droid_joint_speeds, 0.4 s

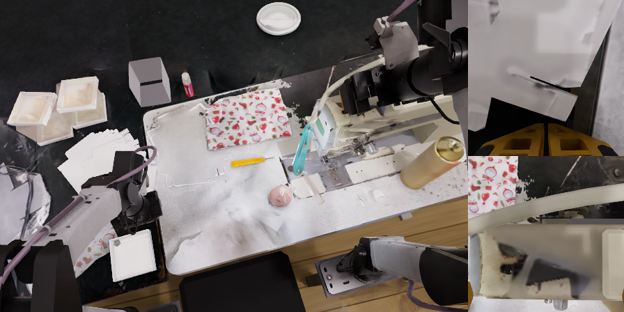R joints -13 77 97 -83 -6 -11, 278 -315 301, 47 0 -88, 1 -100 0, 94. L joints -15 95 47 -39 0 -17, 258 204 -2, 6 0 -100, 4 -100 1, 1. Camera 5 -2 780, 41 -5 -91, -25 -97 -5

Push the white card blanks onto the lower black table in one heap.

[0.00, 0.00, 0.00, 0.00, 0.00, 0.00, 0.00, -0.01, 0.00, 0.00, 0.00, 0.00, -0.01, 0.99]
